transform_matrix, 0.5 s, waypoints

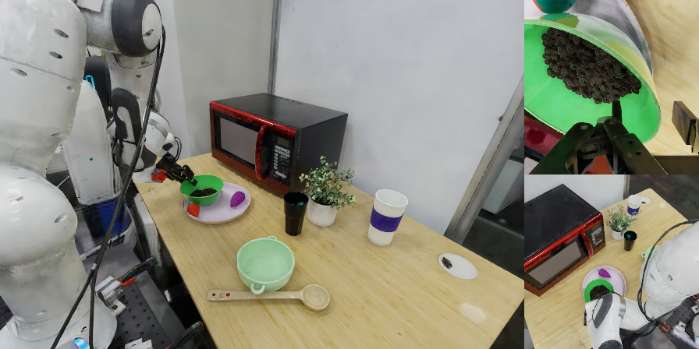R 449 351 58, 56 -11 -82, -29 90 -32, 51. Camera 58 -475 598, 59 63 -50, 74 -68 1
matrix: -0.778 -0.285 0.560 0.449 -0.412 0.905 -0.110 0.351 -0.475 -0.316 -0.821 0.058; gripper: 0.051

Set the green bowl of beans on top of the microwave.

matrix: -0.778 -0.285 0.560 0.447 -0.410 0.906 -0.107 0.352 -0.477 -0.313 -0.822 0.054; gripper: 0.000
